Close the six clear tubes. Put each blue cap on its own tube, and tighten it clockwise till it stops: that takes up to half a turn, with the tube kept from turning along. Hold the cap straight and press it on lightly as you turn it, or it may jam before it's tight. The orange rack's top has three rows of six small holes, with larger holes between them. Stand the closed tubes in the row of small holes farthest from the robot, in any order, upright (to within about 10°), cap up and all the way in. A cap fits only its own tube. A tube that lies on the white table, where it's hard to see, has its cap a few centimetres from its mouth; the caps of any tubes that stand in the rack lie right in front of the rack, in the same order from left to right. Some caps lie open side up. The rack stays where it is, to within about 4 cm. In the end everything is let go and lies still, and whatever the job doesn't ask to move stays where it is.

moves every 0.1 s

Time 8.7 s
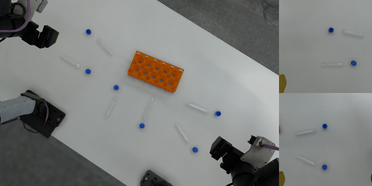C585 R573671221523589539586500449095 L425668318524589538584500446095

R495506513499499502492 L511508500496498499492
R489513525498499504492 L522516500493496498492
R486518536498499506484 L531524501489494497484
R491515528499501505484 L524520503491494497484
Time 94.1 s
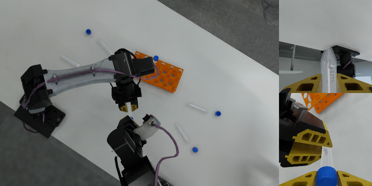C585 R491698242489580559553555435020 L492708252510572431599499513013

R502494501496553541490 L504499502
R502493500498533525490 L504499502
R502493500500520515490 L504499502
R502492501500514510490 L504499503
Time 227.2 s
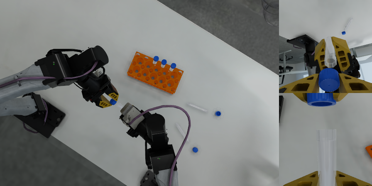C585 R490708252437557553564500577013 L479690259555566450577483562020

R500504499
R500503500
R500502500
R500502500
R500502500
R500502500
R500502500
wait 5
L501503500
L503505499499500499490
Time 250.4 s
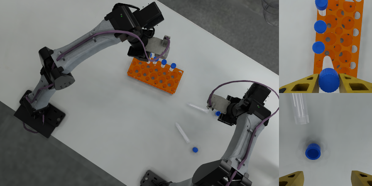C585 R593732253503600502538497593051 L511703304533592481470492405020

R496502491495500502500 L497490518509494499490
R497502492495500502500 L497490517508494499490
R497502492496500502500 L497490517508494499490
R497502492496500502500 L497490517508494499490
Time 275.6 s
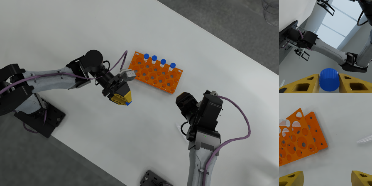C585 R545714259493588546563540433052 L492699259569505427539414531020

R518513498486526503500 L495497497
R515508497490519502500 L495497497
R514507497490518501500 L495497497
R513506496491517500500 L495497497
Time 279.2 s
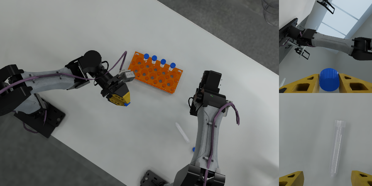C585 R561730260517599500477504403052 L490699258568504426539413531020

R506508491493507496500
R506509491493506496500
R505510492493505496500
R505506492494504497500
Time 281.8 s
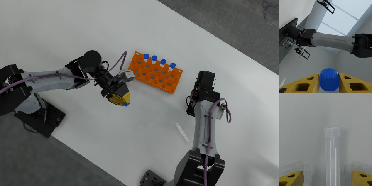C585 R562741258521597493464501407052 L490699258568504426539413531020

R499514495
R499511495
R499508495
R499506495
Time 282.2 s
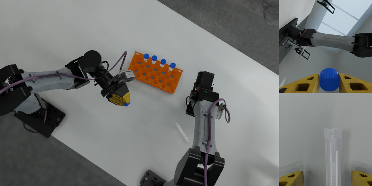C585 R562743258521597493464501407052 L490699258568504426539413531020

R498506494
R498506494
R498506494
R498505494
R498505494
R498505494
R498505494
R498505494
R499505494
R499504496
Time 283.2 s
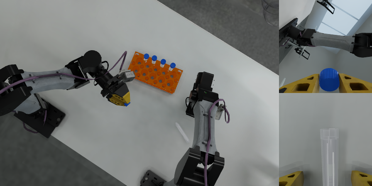C585 R562744257521597491464500407052 L490699258568504426539413531020

R499502498
hold
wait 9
R500501499499500500492
R500501499499500500492
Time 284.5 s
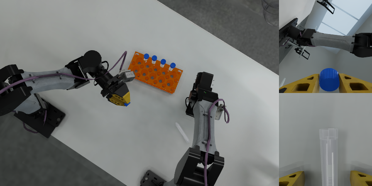C585 R562744257521597491464500407047 L490699258568504426539413531020

R500501498499500500484
R500501498499500500484
R499501497499500501484
R499501497499500501484
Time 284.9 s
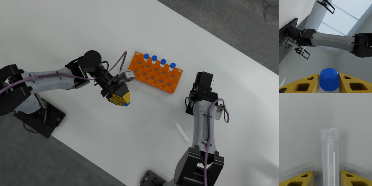C585 R562744258522597492464500407027 L490699258568504426539413531020

R499501497499500501484
R499501498499500501487
R499501498499500501490
R499501498499500501491
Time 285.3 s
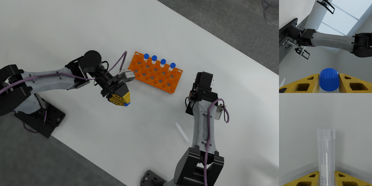C585 R562744258522597491464500407013 L490699258568504426539413531020

R499501498499500501495
R499501498499500501495
R499486498499500501495
R499471498
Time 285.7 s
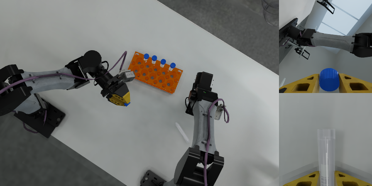C585 R562744257522597490464498407013 L490699258568504426539413531020

R499466499
R501470504497477503490
R501477504492454505490
R501481503488435507490
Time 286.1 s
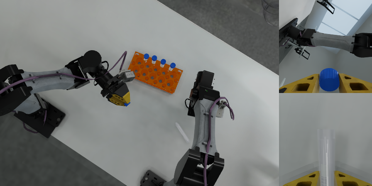C585 R561740255520597485486488402013 L490699258568504426539413531020

R501481506487425509490
R502481507486420509490
R502481508486418510490
R502481509486417510490
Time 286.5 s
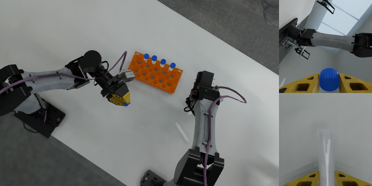C585 R562740252520596482556474422013 L490699258568504426539413531020

R502481509486416510490
R492471512493433506490
R482460515500451503490
R472451517507465501490
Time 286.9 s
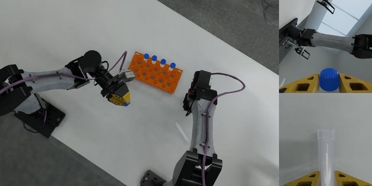C585 R560736252522596483593474473013 L490699258568504426539413531020

R479455514509477501490
R478456511510482501490
R475459507509483501490
R470458506509482501490
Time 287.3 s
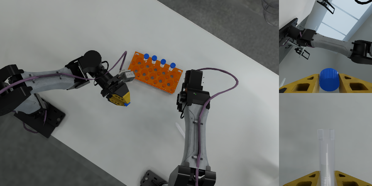C585 R553727255525597492596474491013 L490699258568504426539413531020

R463457504510480502490
R461459501511479502490
R468465499510482503490
R466468497510481503490
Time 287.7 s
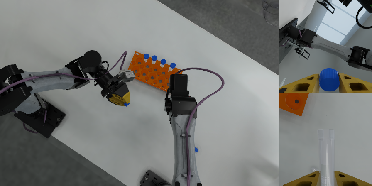C585 R543719254525597502596474509013 L490699258568504426539413531020

R464469497511480503490
R468472497510482503490
R465470497512481504490
R465470495512479504490
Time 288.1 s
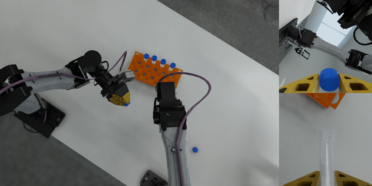C585 R534714251524597510593474526013 L490699258568504426539413531020

R470474496511482504490
R467472496512481504490
R465472494513479505490
R470476495512482505490
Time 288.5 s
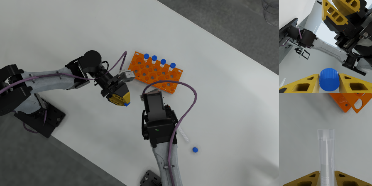C585 R524710247520596518587474542013 L490699258568504426539413531020

R469473493513481505490
R469473493513481505490
R472477494512483505490
R474477494512483505490
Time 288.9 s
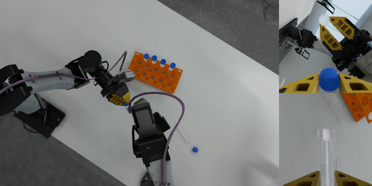C585 R517706243516595526579472555013 L490699258568504426539413531020

R478479495511485506490
R478480495511485506490
R479480496511487506490
R483481499510489506490
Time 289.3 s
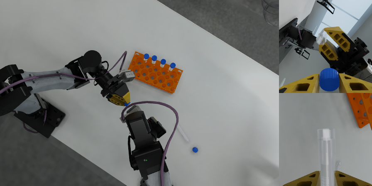C585 R513704239512594532571470564013 L490699258568504426539413531020

R487483502509493506490
R490485505508495506490
R491486505508497506490 L502500498
R491486506508497506490 L504501496
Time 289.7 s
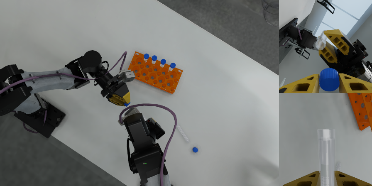C585 R512704238511594532569469566013 L490699258568504426539413531020

R492486506508497506490 L506501494
R492485506508497506490 L507501494501498501490
R492485506508498506490 L508502496
R493485506508498506490 L507502498
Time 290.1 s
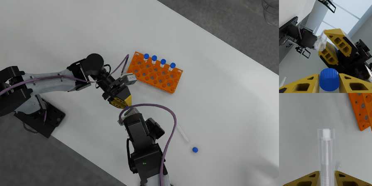C585 R512704238511594533569469566013 L492698255567505426540414530020

R493485506508498506490 L505502501
R492485506508498506490 L503502502
R492485506508498506490 L503502502
R492485506508498506490 L502502502
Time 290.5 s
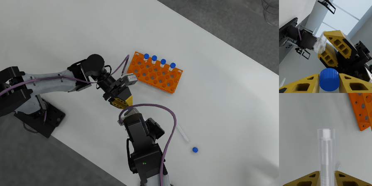C585 R512704238511594533568469566013 L493698255567505426540414531020

R492485506508498506490 L502502502
R492485506508498506490 L502501502
R493487505507498506490 L502502502
R494490504505498505490 L502502502
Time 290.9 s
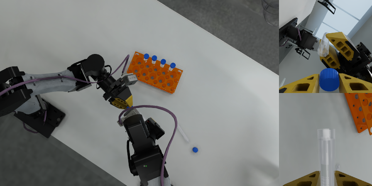C585 R512703239509593535569468565013 L493698255567505426540414531020

R494491504505498505490 L501502501
R495491504505498504490 L501502501
R496491504505498504490 L501502502
R496490504505499504490 L501502502
R496490504505499504490 L501502501
R496490504505499504490 L501502501
R496490504505499504490 L501502501
R496490504505499504490 L501502501
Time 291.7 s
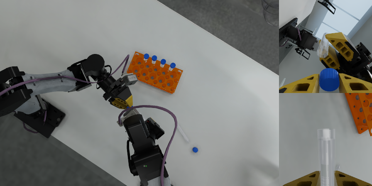C585 R511703239509593535569469566013 L493698255567505426540414531020

R496490504505499504490 L501502501
R496491503504499503490 L501502501
R497494503503499502490
R498497502
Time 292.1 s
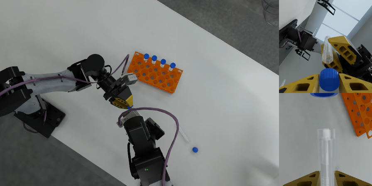C585 R510701239506592538569468565013 L493698255568505427539413531020

R499498502
R499498502
R499498502
R499498502
R499498502
R499498502
R499499501
R500499501
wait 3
L502501498499501501490
L504501496498501502490
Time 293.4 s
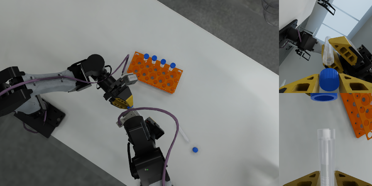C585 R510701240505592539569468565013 L493699255568505427539413530020

L506501495498501503490
L508501495497501503490
L510501496497501504490
L510501497497500504490
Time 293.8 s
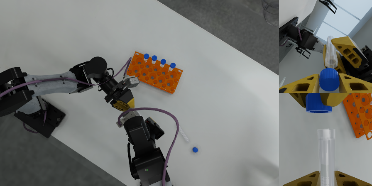C585 R510701240505592539569468565013 L494699253566506425542414531020

L508499499498500503490
L506500501498500503490
L505501502498499502490
L504501502
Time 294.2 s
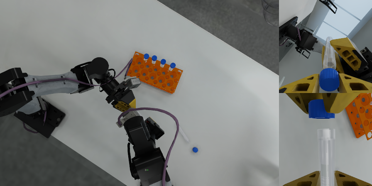C585 R510701240505592539569468565013 L495698252566506425543415531020

L503501502
L503501501
L503501501
L503501501
L502501501
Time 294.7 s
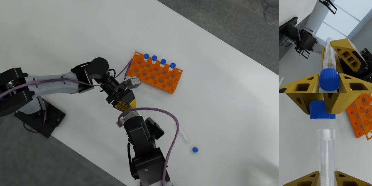C585 R510701240505592539569468565013 L496699252567506426543416532020

L502501501
L502500501
L502500501
L502500501
L502500501
L502500501
L502500501
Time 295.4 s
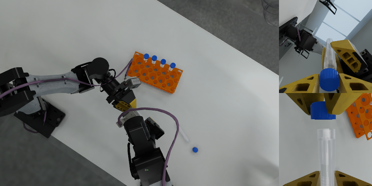C585 R510701240505592539569468565013 L496699252567506426543416532020

hold
L501499501
L501498501
L501498501
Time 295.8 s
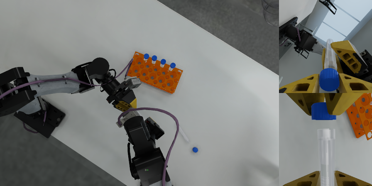C585 R510701240505592539569468565013 L496699252567506426543416533020

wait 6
L501500498
L503500496
L504500495501500499490
L505500493
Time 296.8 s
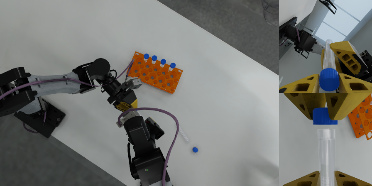C585 R510701240505592539569468565013 L497699252567506426543416532020

L506500493
L507499494502499498490
R498499502501500501490 L506498492
R496498504502499502490 L506498493
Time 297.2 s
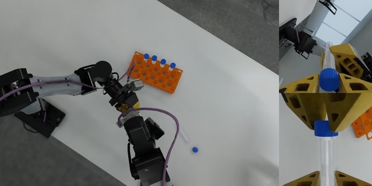C585 R510701240505592539569468566013 L498699250567506426543416532020

R496498504 L505498494512501487490
R496498505 L504498495522502475490
R496498506502500502490 L503498495530503466490
R495499506502499502490 L502498496534503462490
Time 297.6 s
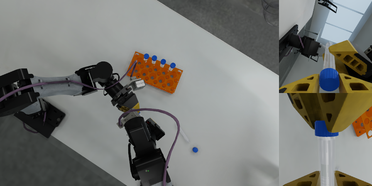C585 R511701239506592538569469566013 L499699250567506426526405515020

R495498507502499502490 L501498496537503459490
R495498507503499502490 L501498496538503457490
R495498507503499502490 L501498496539503457490
R495498507503499502490 L501498496539503457490
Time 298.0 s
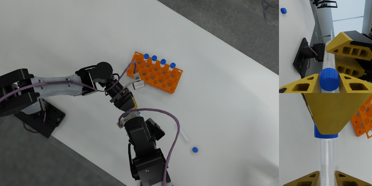C585 R511700239506592539569468565013 L499699249567507426494401486020

R495499507502499502490 L501498497539503457490
R495499506502499502490 L501499497539503457490
R495499506 L500499497539503457490
R496499505 L500499497539503457490
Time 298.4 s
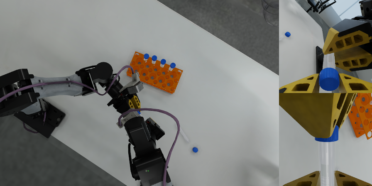C585 R510700240505592539569468565013 L500699250567507427454426450020

R496499505 L500499498540503457490
R496499505 L500499498540503457490
R495499505 L500499498540503457490
R495499505 L500499498539503457490
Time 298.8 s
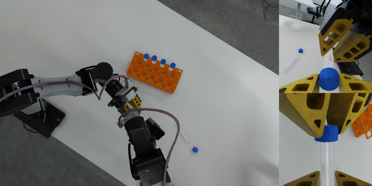C585 R511700240506592539568468565013 L500698250568507427432470433020

R495499505 L500500498539503457490
R494499505501500503490 L499500498541503455490
R494500504501500503490 L498498497526502472490
R494500504501500503490 L497497496510501489490
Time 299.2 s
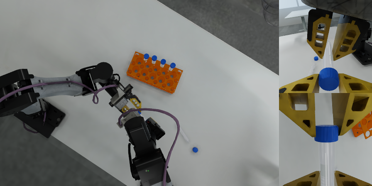C585 R511700240506592540568467565013 L501698250569507428427510432020

R494500504501500503490 L497497496508500491490
R493500504501500503490 L497497496511501488490
R494500504501500503490 L497498496516501483490
R494500504501500503490 L497497496519501479490
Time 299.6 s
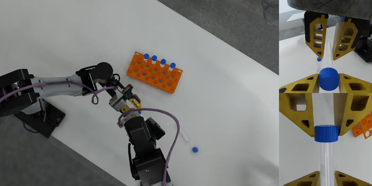C585 R511700240507591540568467565013 L501698250569507428428520433020

R493500504501499504490 L497497496524502474490
R493500504501499504490 L497497496527502470490
R495500502500500503490 L494498497526502471490
R496501500499500502490 L492497499525502473490
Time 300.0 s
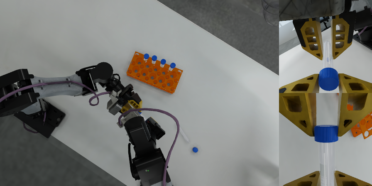C585 R511700240507591540568466565013 L501698250570507429433543439020

R496501499498501503490 L491497499522502476490
R495501499498501503490 L491497499533503464490
R495501499498501503490 L491497497544505452490
R496501499498501503490 L491497496554506441490
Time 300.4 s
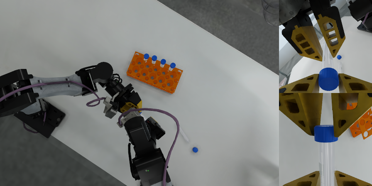C585 R511700240507591541567465565013 L501698250570507429448573456020

R496501499498501503490 L491497496559506436490
R496501499498501503490 L491497496560506434490
R495501499498501503490 L491497496561507433490
R495501498498501503490 L489497498546506450490
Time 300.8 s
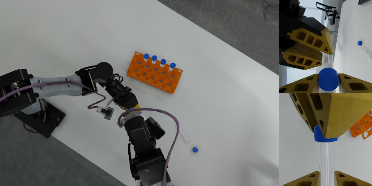C585 R511700240507591541567465565013 L500698250570506429491600500020

R496501498498501503490 L488497499529504467490
R496501498498501503490 L488497499517503481490
R496501498498501503490 L488497499510503488490
R497502498497501502490 L489497498509503490490
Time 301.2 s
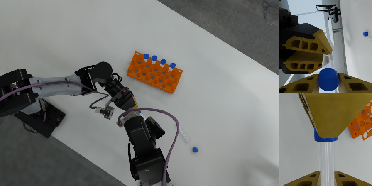C585 R511700241507591541567465565013 L500697250570506429505599513020

R497502497497501502490 L489497498508503490490
R497502497497501502490 L489497497508503491490
R497502497497501502490 L490497497507503491490
R497502497497501502490 L490497497507503491490
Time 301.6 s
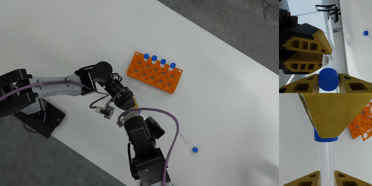C585 R511700241507591541567465565013 L500697250570506429506599514020

R497502497497501502490 L490497497507503491490
R498502497497501502490 L490497497507503491490
R498502497497501502490 L490497497507503491490
R498501497497501502490 L490497497507503491490
R498501497498501502490 L490496497507503491490
R498500496 L491496497507503491490
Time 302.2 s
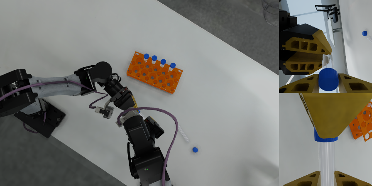C585 R510701241506591541567466566013 L499698250570506429506599514020

R499499496 L492495497507503491490
R499499496 L492495497506503491490
R500500497 L492495497506503492490
R499499496 L492495497506503492490
R500499496 L492495497506503492490
R499499496 L492495497506503492490
R500500497 L492495497506503492490
R500500497 L492495497506503492490
R500499496 L492495497506503492490
R499500496 L492495497506503492490
